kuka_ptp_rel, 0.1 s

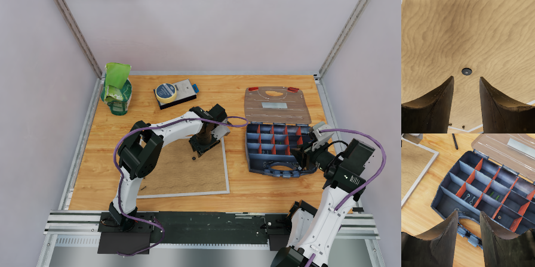R joints -36 38 43 -51 -57 -41, 208 -291 225, 79 47 -40, 51 -86 1, 30. L joints -45 120 91 -56 -1 10, 278 45 49, 7 -5 -100, -81 -58 -3, 30. Camera -155 14 969, 49 2 -87, 1 -100 -2

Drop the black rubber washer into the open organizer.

R: GRIP(29.8)
L: PTP_REL {A1 0.00, A2 0.00, A3 -0.02, A4 0.10, A5 -0.01, A6 0.00}
L: GRIP(30.5)
